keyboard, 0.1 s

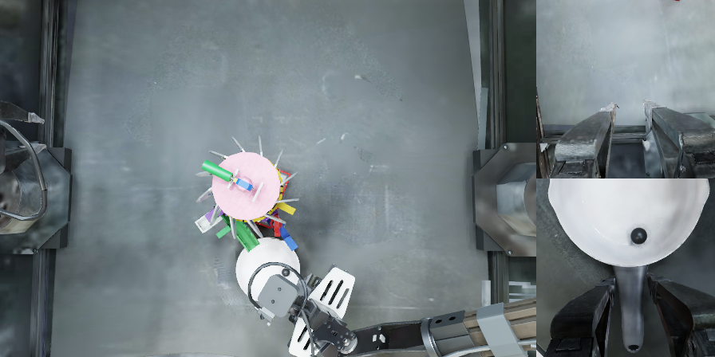R 67 692 -164, -23 96 15, 49 -2 87, 30. L -295 471 83, 44 88 17, -7 22 -97, 24. Camera 721, 0 100 6, 100 0 0

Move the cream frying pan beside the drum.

R> f1 w2 x30
